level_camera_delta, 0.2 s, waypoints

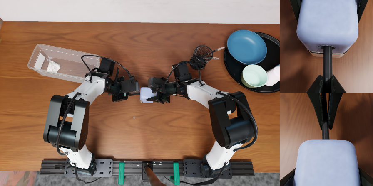R 49 835 288, -83 56 1, 2 1 100, 57. L -30 838 287, 65 76 1, 3 0 -100, 7. Camera 895, 1 94 33, 100 -1 0

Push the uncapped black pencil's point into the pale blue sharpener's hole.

R498504494498498499459 L514497494497501495493
